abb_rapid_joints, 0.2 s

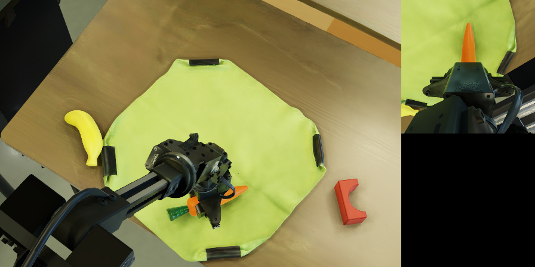R joints -4 5 44 0 41 31, 231 -19 38, 0 -1 -100, -56 -83 1, 23. Camera 20 -152 846, 34 22 -92, 54 -84 0
MoveAbsJ [-3.5,4.8,44.2,0.4,40.8,30.7], vmax, fine, tool0;
g_MoveTo 23.2;

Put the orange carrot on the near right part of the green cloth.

MoveAbsJ [-4.0,6.9,43.6,0.3,40.0,30.1], vmax, fine, tool0;
g_MoveTo 16.1;
